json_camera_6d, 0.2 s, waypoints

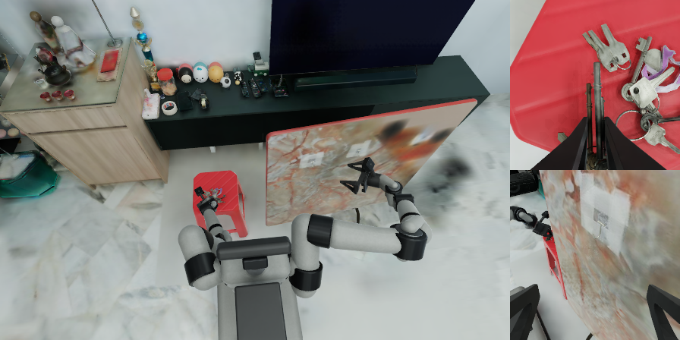R 385 16 1099, -80 -21 56, 50 -75 43, 89. L -278 193 1540, -14 -1 99, 86 -50 12, 14. Camera 1463, -1 -51 -86
{"right": {"position": [0.385, 0.016, 1.099], "rotation": [-0.332, -0.630, -0.702, 0.502, -0.748, 0.435], "gripper": 0.089}, "left": {"position": [-0.278, 0.193, 1.540], "rotation": [-0.492, -0.867, -0.076, 0.859, -0.498, 0.122], "gripper": 0.014}}

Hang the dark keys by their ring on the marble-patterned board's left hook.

{"right": {"position": [0.385, 0.016, 1.099], "rotation": [-0.331, -0.631, -0.702, 0.502, -0.747, 0.435], "gripper": 0.089}, "left": {"position": [-0.286, 0.191, 1.531], "rotation": [-0.350, -0.933, -0.078, 0.922, -0.358, 0.145], "gripper": 0.007}}
